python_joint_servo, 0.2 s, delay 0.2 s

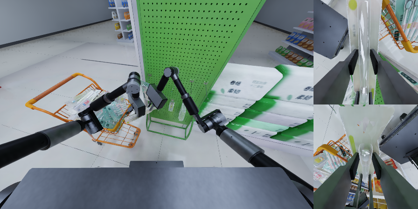R joints 154 -103 -116 -62 45 113 103, 542 50 843, -10 39 -92, -84 -53 -13, 22. L joints -138 -92 153 -103 -49 128 153, 488 138 841, -2 13 -99, 84 54 5, 21. Torso joints 416. Base. Camera 145 0 1358, 64 0 -77, 0 -100 0
right.servo_j([2.686, -1.804, -2.017, -1.081, 0.783, 1.972, 1.793])
right.gripper.move(0.022)
left.servo_j([-2.402, -1.612, 2.673, -1.801, -0.854, 2.231, 2.678])
left.gripper.move(0.021)
torso.move(0.416)
base.move(0.000, 0.000, 0.000)

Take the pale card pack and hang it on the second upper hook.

right.gripper.move(0.015)
left.servo_j([-2.401, -1.613, 2.672, -1.801, -0.853, 2.232, 2.679])
left.gripper.move(0.040)
